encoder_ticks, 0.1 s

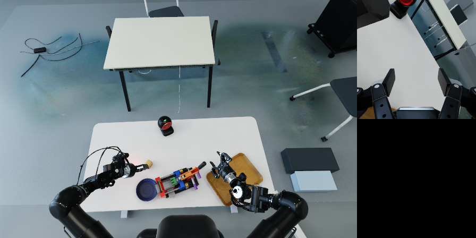R joints 67 -48 -24 102 48 0 35, 452 -205 170, 82 35 -45, 57 -50 65, 73. L joints -92 47 36 -89 25 -21 6, 401 214 143, 30 -41 -86, 10 -88 46, 62. Camera 79 -10 1292, 49 1 -87, -1 -100 -2
2809,1502,1769,3206,2592,2052,2451,73,1006,2583,2457,1033,2327,1804,2111,62

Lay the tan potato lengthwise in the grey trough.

2809,1502,1769,3206,2592,2052,2451,73,1003,2459,2466,1174,2517,1709,2048,61
